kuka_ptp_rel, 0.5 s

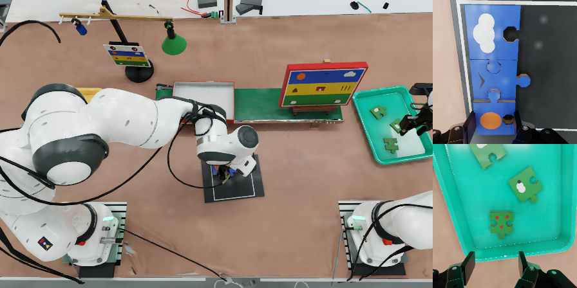R joints 21 -18 -46 -155 -22 129 -5, 305 -668 130, -21 1 -98, -2 -100 -1, 60. L joints -41 32 -27 -117 25 129 -2, 210 50 21, -2 26 -97, -99 -12 -1, 50. Camera -39 29 1042, 32 3 -95, -1 -100 -3

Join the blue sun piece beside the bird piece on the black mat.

R: GRIP(60.6)
L: PTP_REL {A1 0.11, A2 0.09, A3 -0.17, A4 0.06, A5 0.09, A6 -0.11, A7 -0.09}
L: GRIP(9.7)
